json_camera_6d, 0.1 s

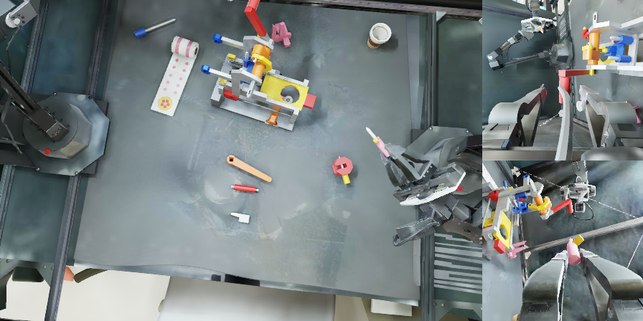R 270 -20 692, -76 -65 4, 20 -29 -94, 11. L -12 -316 688, 76 57 30, -40 6 91, 41. Camera 919, 1 -19 -98
{"right": {"position": [0.270, -0.020, 0.692], "rotation": [-0.614, 0.706, -0.352, 0.201, -0.291, -0.935], "gripper": 0.011}, "left": {"position": [-0.012, -0.316, 0.688], "rotation": [-0.504, 0.817, -0.280, -0.405, 0.063, 0.912], "gripper": 0.041}}

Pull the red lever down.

{"right": {"position": [0.269, -0.017, 0.695], "rotation": [-0.618, 0.719, -0.318, 0.181, -0.263, -0.948], "gripper": 0.000}, "left": {"position": [-0.006, -0.324, 0.694], "rotation": [-0.522, 0.806, -0.278, -0.373, 0.077, 0.925], "gripper": 0.041}}
